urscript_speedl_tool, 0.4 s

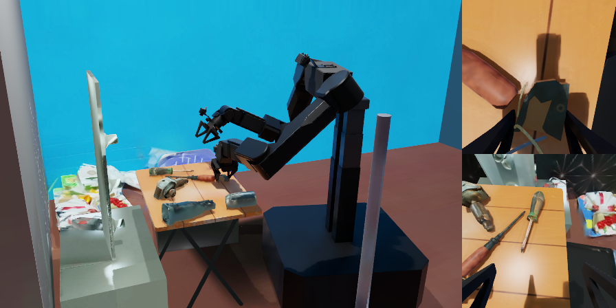R -138 669 2046, -71 64 -30, -39 0 92, 99. L -37 793 1869, -13 95 29, 91 -1 42, 54. Camera 817, 0 34 94, 100 0 0

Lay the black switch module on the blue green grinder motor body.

speedl(in_tool([0.000, 0.000, 0.000, 0.00, 0.00, 0.00]), a=5) # right
rq_move(3) # right
speedl(in_tool([0.011, 0.001, -0.026, 0.01, 0.00, 0.00]), a=5) # left
rq_move(223) # left
